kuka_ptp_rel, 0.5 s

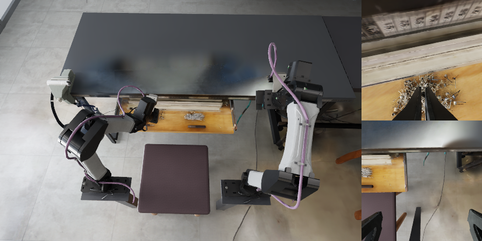R joints -12 75 90 -78 -5 -12, 275 -355 300, 46 -1 -89, 1 -100 2, 90. L joints -32 99 42 9 -14 -15, 365 128 52, 68 -15 -72, -21 -98 0, 3. Camera -160 -33 977, 46 2 -89, 3 -100 -1

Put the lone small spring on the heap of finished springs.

L: PTP_REL {A1 0.73, A2 1.72, A3 -0.42, A4 2.24, A5 0.50, A6 0.57}
L: GRIP(0.0)
